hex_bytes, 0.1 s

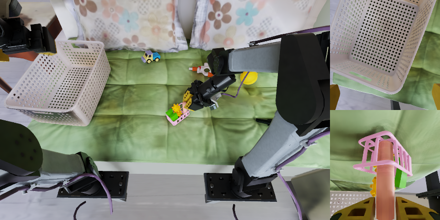R 82 497 357, -63 77 -5, 14 5 -99, 16. L -341 251 336, -13 88 45, 97 2 25, 93. Camera 570, 0 83 55, 100 0 0

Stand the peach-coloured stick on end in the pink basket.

800800800800800800AD380080080080080080029F
